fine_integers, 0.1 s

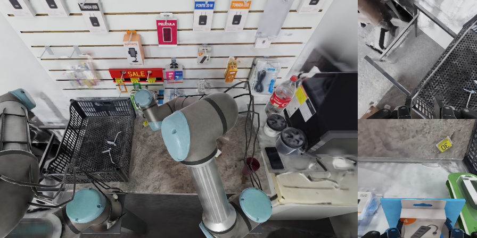R 605 121 292, 65 0 -76, -1 100 -1, 56. L 271 678 421, 7 6 -100, 64 -77 0, 37. Camera -128 -32 1162, 55 0 -83, 0 -100 0
60514,12148,29199,-126,24326,-108,5598,27092,67817,42059,-29247,-10584,-1311,3672

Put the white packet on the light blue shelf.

60761,12101,29086,-138,24336,-133,1557,27075,67804,42037,-29246,-10582,-1318,3624
